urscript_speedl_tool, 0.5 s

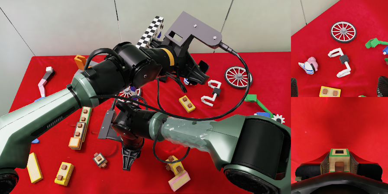R -60 637 201, -3 100 3, -20 2 -98, 31. L 102 395 349, 59 63 50, 66 -2 -75, 80. Camera 693, -3 85 52, 100 4 0

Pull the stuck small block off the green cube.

speedl(in_tool([-0.005, -0.012, 0.059, 0.00, 0.00, 0.04]), a=5) # right
rq_move(255) # right
speedl(in_tool([0.001, 0.000, 0.001, 0.00, 0.00, 0.00]), a=5) # left
rq_move(50) # left
